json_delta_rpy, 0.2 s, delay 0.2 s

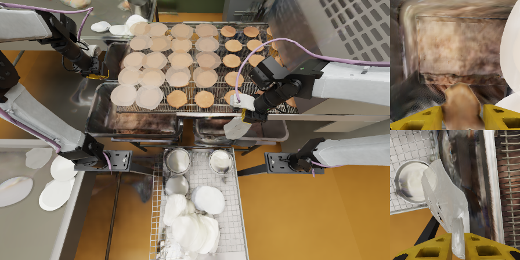R 166 -179 439, 1 28 -96, 99 -12 -2, 8. L 363 437 438, 18 -2 -98, 9 -100 4, 31. Camera -78 11 926, 36 1 -93, 1 -100 0

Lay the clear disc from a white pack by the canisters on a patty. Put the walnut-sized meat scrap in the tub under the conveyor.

{"right": {"position": {"x": 38.7, "y": 0.0, "z": -9.1}, "rotation": {"roll": 0.2, "pitch": 0.0, "yaw": 0.0}, "grip": 0.00}, "left": {"position": {"x": -5.0, "y": 10.0, "z": -51.0}, "rotation": {"roll": 0.0, "pitch": 0.2, "yaw": 1.7}, "grip": 0.00}}
